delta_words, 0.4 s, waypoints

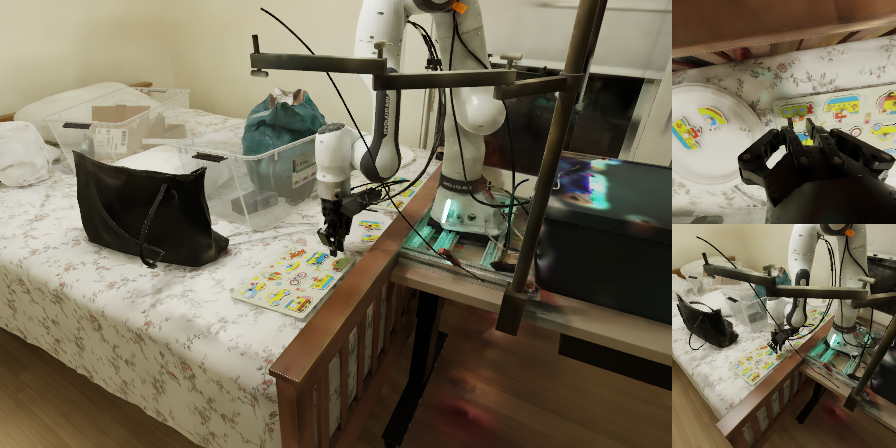R 4 662 1027, 4 100 -5, -59 -1 -81, 28. Camera 718, 0 49 87, 100 0 0

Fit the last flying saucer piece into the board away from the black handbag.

R right 49 up 16 away 70 ccw 32 tipright 6 close 1
